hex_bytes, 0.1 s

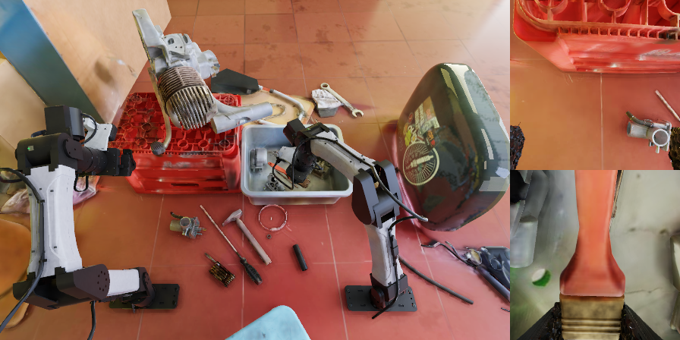R 139 861 526, -7 100 5, 57 0 82, 34. L -379 621 421, 3 88 48, 100 -3 -2, 94. Camera 937, -1 84 54, 100 1 0

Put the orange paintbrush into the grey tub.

7DD8008598137E0802FFF800800800800800800000
